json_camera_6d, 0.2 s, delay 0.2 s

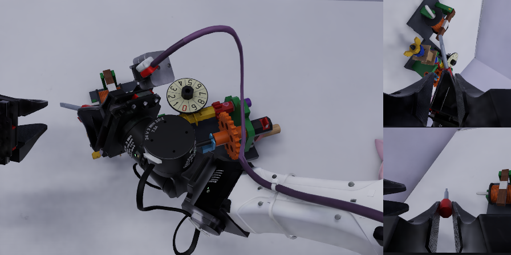R -150 -26 582, -68 -63 39, 64 -25 73, 15. L -220 -17 543, 12 -33 94, 16 -93 -34, 29. Camera 706, 5 -47 -88
{"right": {"position": [-0.150, -0.026, 0.582], "rotation": [0.359, -0.740, -0.569, 0.643, -0.246, 0.725], "gripper": 0.015}, "left": {"position": [-0.220, -0.017, 0.543], "rotation": [-0.980, -0.188, 0.063, 0.156, -0.926, -0.343], "gripper": 0.029}}

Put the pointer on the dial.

{"right": {"position": [-0.150, -0.026, 0.582], "rotation": [0.359, -0.740, -0.569, 0.643, -0.246, 0.725], "gripper": 0.000}, "left": {"position": [-0.204, -0.022, 0.562], "rotation": [-0.988, -0.100, 0.119, 0.051, -0.932, -0.358], "gripper": 0.030}}
